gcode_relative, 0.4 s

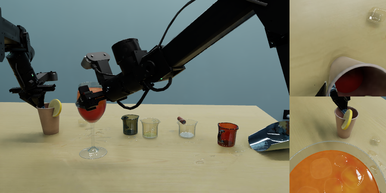R 338 149 151, 49 76 -43, 84 -55 0, 77. L 504 355 81, 28 -21 -94, -31 -94 12, 5. Camera -332 -7 320, 97 2 -23, 2 -100 0

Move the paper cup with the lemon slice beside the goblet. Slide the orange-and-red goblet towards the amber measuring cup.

T1 G91 G1 X-1.6 Y-1.0 Z9.7 A0.1 B-0.1 C-0.2 S35.5
T2 G91 G1 X-10.4 Y-4.8 Z14.4 A0.1 B0.2 C3.0 S0.0
